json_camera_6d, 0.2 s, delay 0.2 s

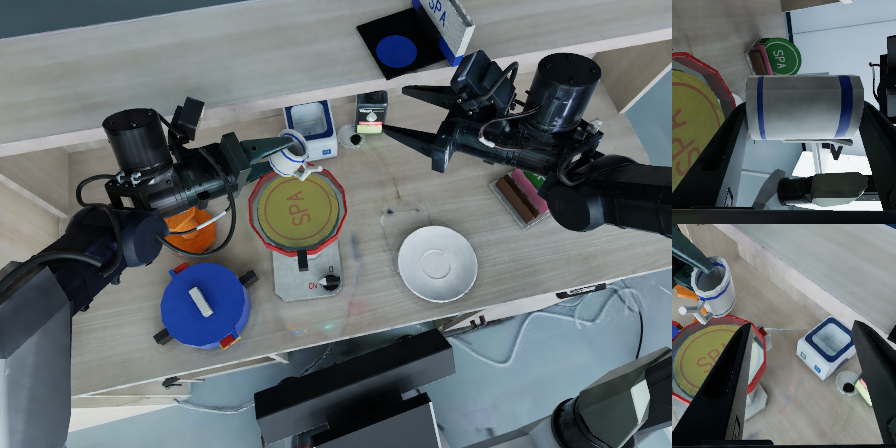R 81 -142 541, -87 -35 35, 46 -83 32, 57. L -78 -96 590, 82 -37 44, 35 -28 -89, 62. Camera 792, 0 -36 -93
{"right": {"position": [0.081, -0.142, 0.541], "rotation": [-0.182, -0.436, -0.881, 0.462, -0.829, 0.315], "gripper": 0.057}, "left": {"position": [-0.078, -0.096, 0.590], "rotation": [-0.456, -0.885, 0.093, 0.354, -0.276, -0.893], "gripper": 0.062}}

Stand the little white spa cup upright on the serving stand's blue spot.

{"right": {"position": [0.081, -0.142, 0.540], "rotation": [-0.182, -0.436, -0.881, 0.462, -0.829, 0.315], "gripper": 0.056}, "left": {"position": [-0.034, -0.128, 0.577], "rotation": [-0.602, -0.785, 0.143, 0.194, -0.318, -0.928], "gripper": 0.050}}
